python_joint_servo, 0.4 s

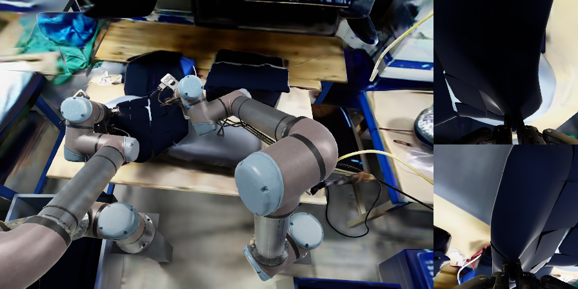R joints 123 -74 105 -156 -91 10, 512 174 217, 50 29 -82, -41 91 7, 9. L joints 85 -114 141 -151 -80 -21, 421 447 219, 56 12 -82, -31 95 -8, 9. Camera -182 -9 1041, 51 1 -86, 5 -100 2
right.servo_j([2.141, -1.291, 1.831, -2.720, -1.591, 0.171])
right.gripper.move(0.009)
left.servo_j([1.487, -1.982, 2.459, -2.629, -1.401, -0.369])
left.gripper.move(0.009)

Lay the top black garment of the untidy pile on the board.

right.servo_j([2.136, -1.254, 1.880, -2.807, -1.589, 0.167])
right.gripper.move(0.000)
left.servo_j([1.502, -1.921, 2.522, -2.758, -1.409, -0.356])
left.gripper.move(0.000)
